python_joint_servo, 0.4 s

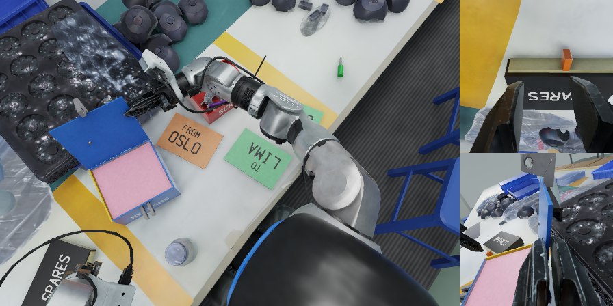R joints -57 -35 25 51 59 11 64, 413 -82 170, 43 90 0, 84 -41 -35, 3. L joints -106 80 -118 -9 26 -22 -47, 299 222 70, 32 10 -94, -32 95 -1, 34. Camera 102 10 690, 18 -25 -95, -82 -57 0
right.servo_j([-1.000, -0.607, 0.442, 0.889, 1.025, 0.192, 1.119])
right.gripper.move(0.003)
left.servo_j([-1.857, 1.403, -2.066, -0.156, 0.459, -0.390, -0.812])
left.gripper.move(0.034)

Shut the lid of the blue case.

right.servo_j([-0.956, -0.625, 0.445, 0.792, 1.018, 0.161, 1.079])
right.gripper.move(0.000)
